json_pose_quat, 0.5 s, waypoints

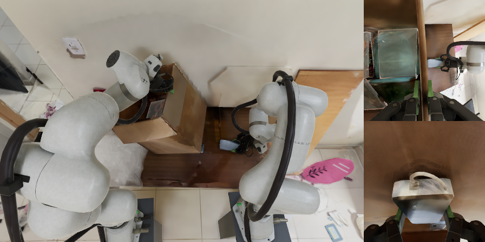R 391 -324 16, 13 56 -82, -97 25 2, 63. L 492 46 496, 20 -52 -83, -20 -85 48, 15. Camera -136 18 1304, 50 -2 -87, -7 -100 -2
{"right": {"position": [0.391, -0.324, 0.016], "rotation": [0.231, -0.583, 0.755, 0.189], "gripper": 0.063}, "left": {"position": [0.492, 0.046, 0.496], "rotation": [0.261, 0.955, -0.070, 0.124], "gripper": 0.015}}

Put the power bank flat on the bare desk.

{"right": {"position": [0.400, -0.329, 0.011], "rotation": [0.232, -0.601, 0.740, 0.192], "gripper": 0.023}, "left": {"position": [0.496, 0.062, 0.496], "rotation": [0.265, 0.953, -0.064, 0.136], "gripper": 0.000}}
